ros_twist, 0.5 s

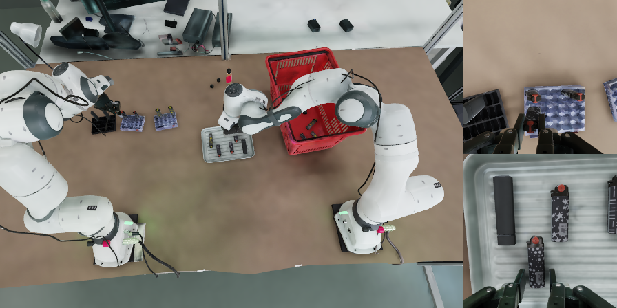R 455 -19 18, 1 0 -100, -10 100 0, 33. L 559 569 95, 9 -18 -98, -12 -98 17, 20. Camera -175 15 1166, 41 -1 -91, -5 -100 -1

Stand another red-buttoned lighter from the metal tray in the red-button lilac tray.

right_twist: {linear: {x: -0.001, y: 0.000, z: 0.000}, angular: {x: 0.00, y: 0.00, z: 0.00}}
right_gripper: {position: 0.033}
left_twist: {linear: {x: 0.002, y: 0.000, z: -0.021}, angular: {x: 0.00, y: 0.00, z: 0.00}}
left_gripper: {position: 0.000}
